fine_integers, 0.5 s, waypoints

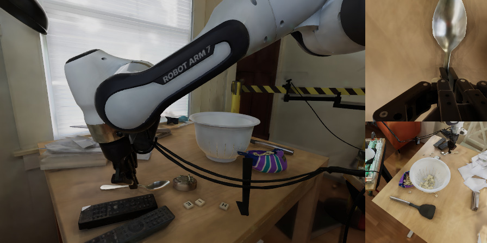R 750 51 24, -9 -31 -95, -23 93 -28, 7. Camera 494 469 319, 26 -94 -24, -96 -28 2
74988,5084,2442,3261,-29642,4561,728

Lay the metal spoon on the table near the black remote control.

75243,4753,2046,2944,-29780,4912,2513
